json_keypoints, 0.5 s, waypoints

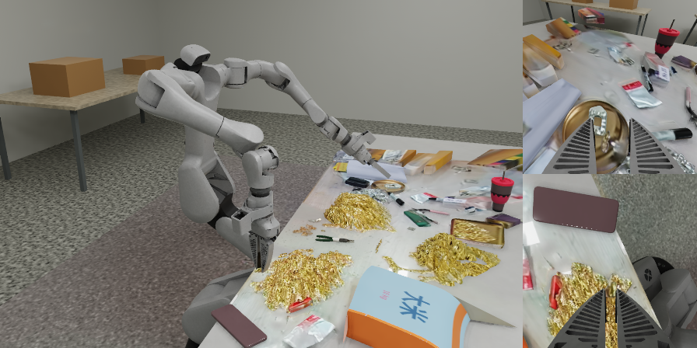R 136 -430 91, 0 5 -100, -89 45 2, 16. L 393 530 87, 71 27 -64, 40 -91 6, 59. Base. Camera 557 -1637 849, -31 89 -34, 94 33 0
{"right": {"points": [135.5, -435.7, 210.7, 151.7, -437.9, 90.5, 119.5, -421.6, 91.2]}, "left": {"points": [307.2, 497.6, 164.1, 408.6, 494.5, 89.0, 377.1, 566.3, 84.6]}, "base": [0.0, 0.0, 0.000]}

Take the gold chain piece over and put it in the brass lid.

{"right": {"points": [143.8, -369.7, 220.2, 151.3, -370.2, 99.3, 133.0, -342.6, 102.6]}, "left": {"points": [293.9, 421.4, 209.2, 390.7, 388.0, 135.0, 368.5, 462.0, 115.5]}, "base": [-0.1, 0.1, 0.000]}
